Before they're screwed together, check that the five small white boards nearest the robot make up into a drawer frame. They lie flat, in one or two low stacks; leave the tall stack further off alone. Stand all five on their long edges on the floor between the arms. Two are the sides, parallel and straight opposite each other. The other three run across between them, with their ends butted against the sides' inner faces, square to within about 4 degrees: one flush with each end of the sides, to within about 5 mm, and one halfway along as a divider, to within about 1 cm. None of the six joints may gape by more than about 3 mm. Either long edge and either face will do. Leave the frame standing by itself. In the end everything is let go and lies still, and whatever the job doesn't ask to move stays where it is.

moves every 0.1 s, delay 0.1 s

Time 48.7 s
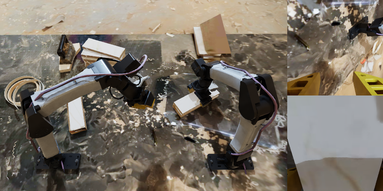C557 R569703372500600499548499413079 L502654333563574477570433475040

R485460489504496504490
R476458481507493508490
R467456475511491511490
R464461470512490512490
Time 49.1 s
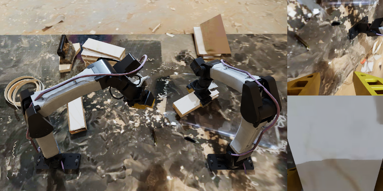C557 R565697368498600500552501415079 L502654333563574477570433475040

R474473478508493510490
R473477482509494510490
R471478482510493511490
R466474476512492513490
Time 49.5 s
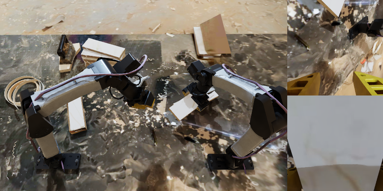C557 R557692359490599506560511421079 L502654334563574477570433475040

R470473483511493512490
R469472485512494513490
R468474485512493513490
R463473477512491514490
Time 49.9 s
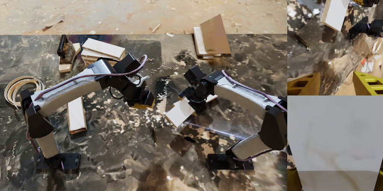C557 R549688350481598511566520428079 L502654334563574477570433475040

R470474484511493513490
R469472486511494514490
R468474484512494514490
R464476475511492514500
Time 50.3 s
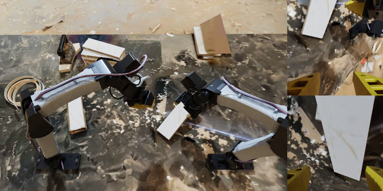C557 R540683343470594516570533436066 L502654334563574477570433475040

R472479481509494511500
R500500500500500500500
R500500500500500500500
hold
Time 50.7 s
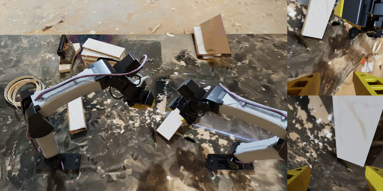C557 R535681338466592516571537441066 L502654334563574477570433475040

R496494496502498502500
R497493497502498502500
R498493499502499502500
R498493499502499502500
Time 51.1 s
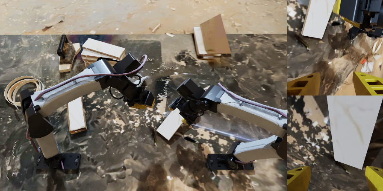C557 R536682338467593515572535440066 L502654334563574477570433475040

R499496500502500500528
R499498502501500497528
R501505506500502489516
R503512511499503482500
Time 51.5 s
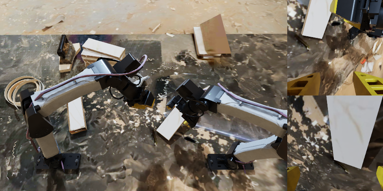C557 R536683337470594515573533440093 L502654334563574477570433475040

R503516514498505478500
R507517513499505478500
R509511511500505481500
R509508509500504483500
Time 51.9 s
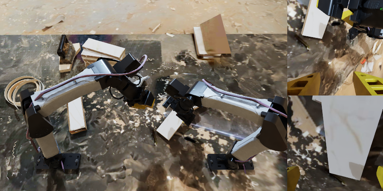C557 R535689341487598512576518438093 L502654334563574477570433475040

R508506508500504485500
R507506507500503486500
R508506506500503487500
R507504505500503489500
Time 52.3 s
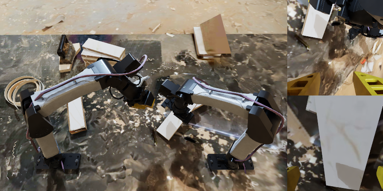C557 R535692343501599511576507436093 L502654334563574477570433475040

R507504505500503489500
R506504505500502489500
R506503504500502491500
R506501502501501493500
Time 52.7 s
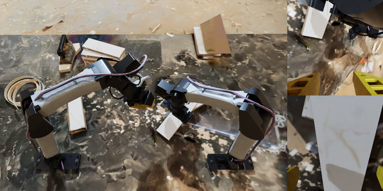C557 R536694344510599510575499434093 L502654334563574477570433475040

R506498501501501495500
R504498501501501496500
R504498501501501497500
R503498502501501497500
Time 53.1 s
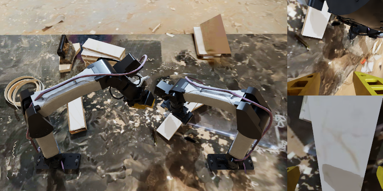C557 R537694344512599510575498434093 L502654334563574477570433475040

R502498501
R502499501
hold
hold
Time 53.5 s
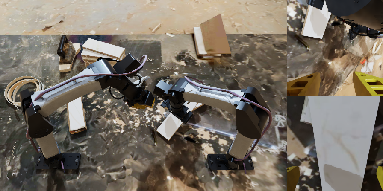C557 R537694345514598511575497433093 L502654334563574477570433475040

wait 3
R501503500
R501505500
R503509501499501499500
R505514501
R506517501499502498500
R506518501
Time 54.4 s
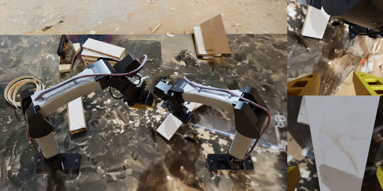C557 R538696344516598510574494433093 L502654334563574477570433475040

R505517502
R504518503
R504517504
R504518505
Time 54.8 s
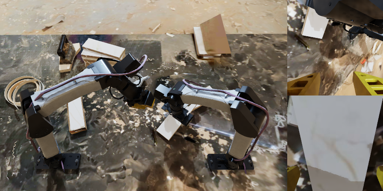C557 R539700344517598509574493433093 L502654334563574477570433475040

R504515505
R503513504
R502509504
R502506503
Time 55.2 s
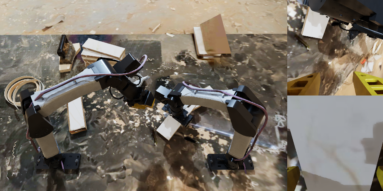C557 R539703345517598510574494433093 L502654334563574477570433475040

R503505502
R504505502
R504505502
R504505502
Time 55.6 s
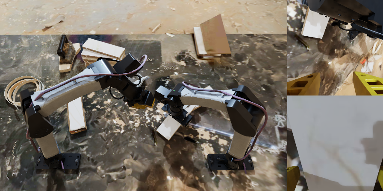C557 R539704345516598510574495432093 L502654334563574477570433475040

R503503501
R501502501
R500501500499499500472
R500500500499500500472
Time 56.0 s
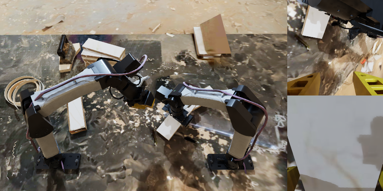C557 R540704345517598510573494432087 L502654334563574477570433475040

R500500500499500500485
R500500500499500500487
R500500500499500500487
R500500500499500500487
R500493500
R500485500
R496473496500499502490
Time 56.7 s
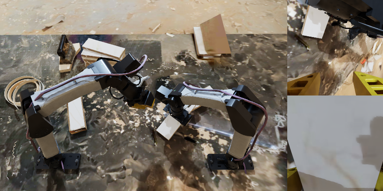C557 R540704346517598509574493433079 L502654334563574477570433475040

R492462493502498505490
R483458485504494512490
R476454478507492518490
R468454471508489523490
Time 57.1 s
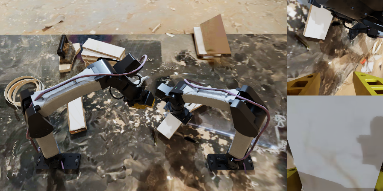C557 R538697344512599512575499434079 L502654334563574477570433475040

R466459469508488524490
R465464470508489525490
R463465473509489526490
R460464473509489528490
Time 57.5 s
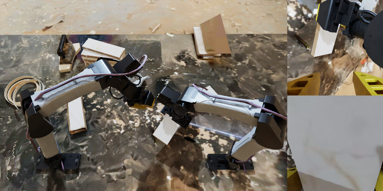C557 R532689335494598518581515444079 L502654334563574477570433475040

R458461474509489529490
R457459474509490531490
R456458474509490531490
R456456474509490532490
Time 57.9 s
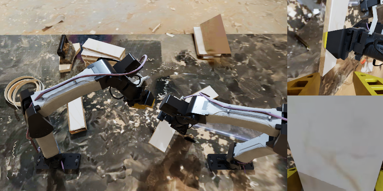C557 R524682326473594522583534456079 L502654334563574477570433475040

R455454474509490533490
R455453476509490533490
R456451477509490533490
R461454483507493529490
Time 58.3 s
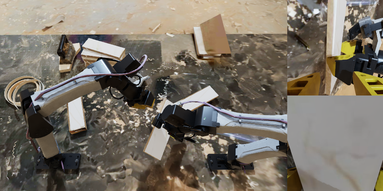C557 R515676317451584523578554469079 L502654334563574477570433475040

R467457487506495526490
R475462493505497521490
R481466496504499518490
R484468498503499516490
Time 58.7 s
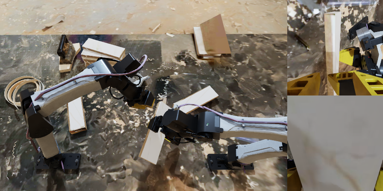C557 R511673314443579523574562474079 L502654334563574477570433475040

R486469499503500516490
R486469498503500515490
R487469498503500515490
R487471499503500514490
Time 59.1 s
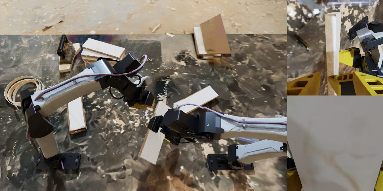C557 R510671314439576523571565475079 L502654334563574477570433475040

R488478500502500511490
R491488501501500506490
R494495501
R497498500
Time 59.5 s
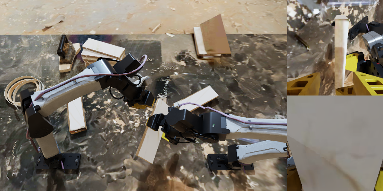C557 R507666314433570525565572476079 L502654334563574477570433475040

R498499500
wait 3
L502502500
L504502500
L510506499
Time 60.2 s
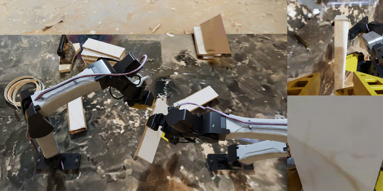C557 R507666314432569525565572476079 L502654334563574477570433475040

L515509498
L520513496
L522514495
L521513495
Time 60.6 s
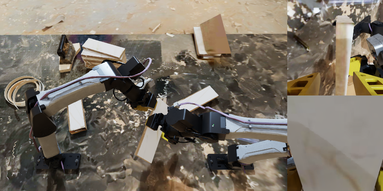C557 R507665314432569525565572476079 L506658332562575476571434474040

L518514496
L513514497
L510513499
L506510499
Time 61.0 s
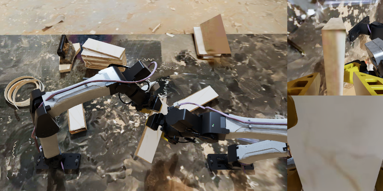C557 R507665314432569525565572476079 L510660331563574477570433474040

L504507500
L503507499
L502506498
L502506498
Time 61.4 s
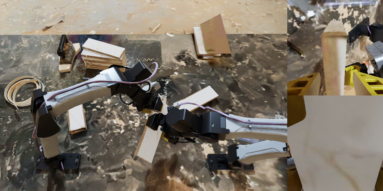C557 R507665314432569525565572476079 L511661332563574477569433474040

L501506498
L501504499499500500460
L501502500500500500460
L501501500500500500482
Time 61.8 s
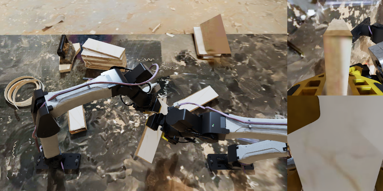C557 R507665314432569525565572476079 L511662331563574477570433475017

L500501501500500500483
L500500500500500500483
L500501500
R500500500500500500516
R500500500500500500516
R500500500500500500512
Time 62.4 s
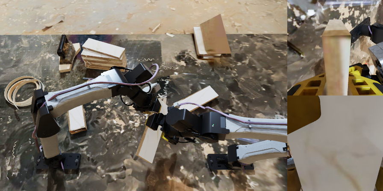C557 R507665314432569525565572476087 L511663331563575477570433475017

R501503499 L501495499
R501503499 L501495499
R501503500 L501495499
R506498498 L501495499
R512493496 L501495499
R524485495499501499500 L501495499
R535478495498502498500 L501495499
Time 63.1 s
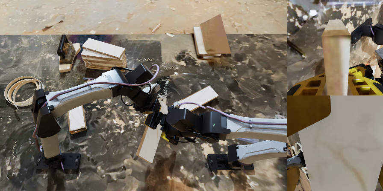C557 R507664314432569525564573476094 L511664331562575477571434475017

R541489505496505494500 L499498500501502500490
R542506517493508490500 L498500502502504501490
R538522520491509487500 L498501502502504501490
R537531521489508485500 L495505504504506504490
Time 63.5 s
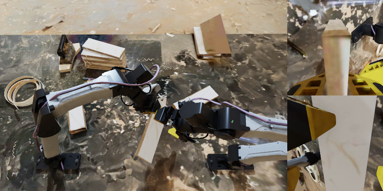C557 R518658318434570528563572470094 L511664331561576477570435472017

R535532519489507485500 L492509507506508506490
R536533522488508485500 L490512509507510507490
R536535522488507485500 L487516510508511509490
R536536521487507485500 L484518510509512510490
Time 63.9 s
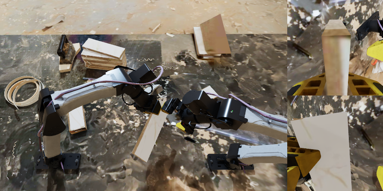C557 R526663328444578528565563457094 L511667332555580475570440462017

R536536520487507485500 L483518512509512511490
R535535519487507485500 L481518513510512511490
R535534519487507486500 L481518513510513512490
R535531519487507487500 L480518512509513512490
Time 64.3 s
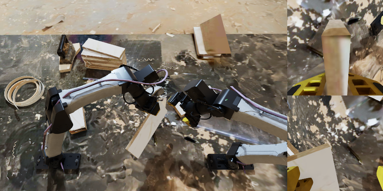C557 R534671337455585527566552446094 L509672334547585476569448449017

R534529520487507487500 L480519512509513513490
R533527520487507488500 L478519512509512513490
R533527519487507488500 L477519512509512513490
R534527518487507488500 L477519513509512513490
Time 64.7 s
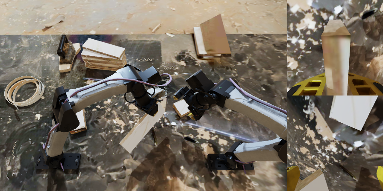C557 R544679349468592522564538433094 L506678337534592479565461435017

R534527518486507488500 L478519513510513513490
R533526518486508488500 L478519513510513514490
R534526517486508488500 L477519513510513514490
R534526516486508488500 L477519512510513514490
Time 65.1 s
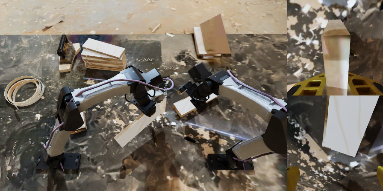C557 R551685358477596517561528426094 L503683340525595484559472425017

R535526515486509487500 L477518512509512514490
R528520506489506489500 L480513509507509512490
R527518502489506490500 L480515509506508512490
R526515500489505490500 L479514509506508512490
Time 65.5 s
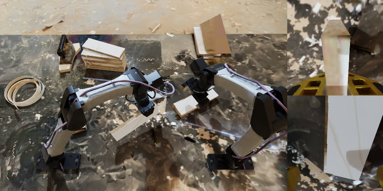C557 R558691366485598512556518419094 L500687343517598490553482417017

R526516503489506490500 L479514509506508512490
R525516501489506490500 L479515507505507512490
R523515495489505491500 L480515506504506511490
R521512493490504492500 L480515504503505511490
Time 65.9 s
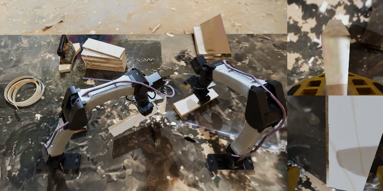C557 R562694372491599509552512416094 L498690346512599495547490412017

R518510490491503493500 L481513503502504510490
R517510490491503493500 L481513503502504510490
R516510490490503493500 L481514503502504510490
R517511491490503493500 L481515503503504510490
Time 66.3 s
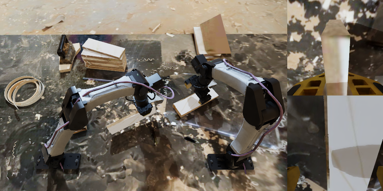C557 R564695374493599508551510415094 L497691347509600497544493410017

R518511491490503493500 L481516504503504510490
R518511489490503494500 L482514503503503510490
R516509487491503494500 L484511503502502509490
R514508486491502495500 L484509501501501508490
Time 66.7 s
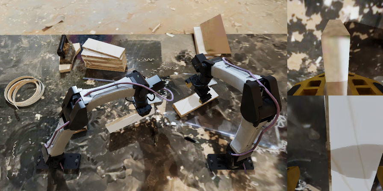C557 R565697376495600506550508414094 L496693347506600499541496409017

R512507485492502495500 L485508500500501508490
R511507485492501495500 L484508499500501508490
R511507485492501495500 L485507500500501508490
R511507485492501495500 L485507500500500508490
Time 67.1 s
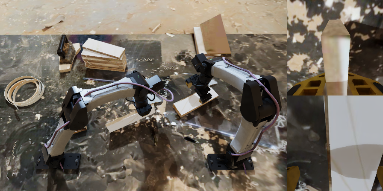C557 R566697375495600506549507413094 L496694348506600500540498408017

R510506486492501496500 L486506499500500507490
R508505488494501497500 L488505498499500506490
R505502492496501498500 L491503498499500504490
R502501495 L495500499
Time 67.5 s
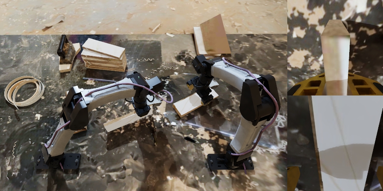C557 R568698373499600500549500413094 L493695348501600500540500408017

R501501497 L498500500
hold
hold
hold
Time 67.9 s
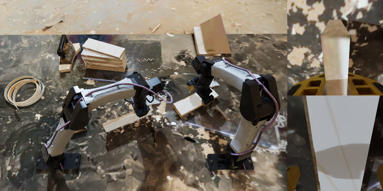C557 R568698372499600499549499413094 L492696347500600500540500408017

L501502500
L501505500
L501507500
L502508501
L503508502
L505508502
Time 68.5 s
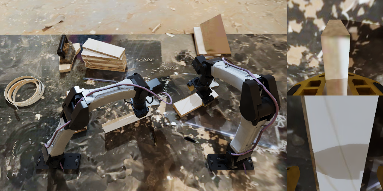C557 R569698372500600499549499413094 L491698347498600499540500408017

L505508502
L505507502
L505508503
L505509502
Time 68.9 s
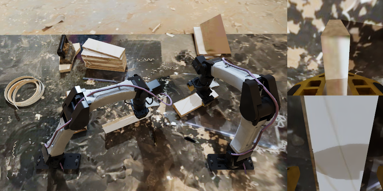C557 R569698372500600499549499413094 L492699347498600499540500408017

L500500500500500500490
L500500500
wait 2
R499503500
R499505499500502500500
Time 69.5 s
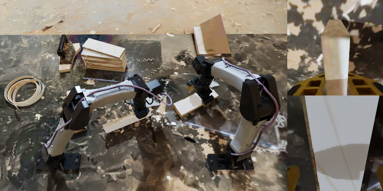C557 R569698372499600499549499413094 L492700347499600499540500408017

R498509498
R497512499
R498514500
R498514501
